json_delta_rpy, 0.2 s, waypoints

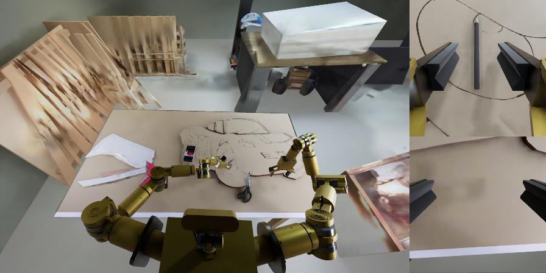R 425 -476 114, -2 -3 -100, -1 -100 3, 91. L 549 -137 59, 43 -46 -77, -73 -68 0, 47. Camera -126 6 1245, 62 3 -79, 4 -100 -1

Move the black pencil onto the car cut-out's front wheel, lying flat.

{"left": {"position": {"x": -28.0, "y": 31.5, "z": 68.6}, "rotation": {"roll": -0.5, "pitch": -0.3, "yaw": 0.2}, "grip": 1.00}}
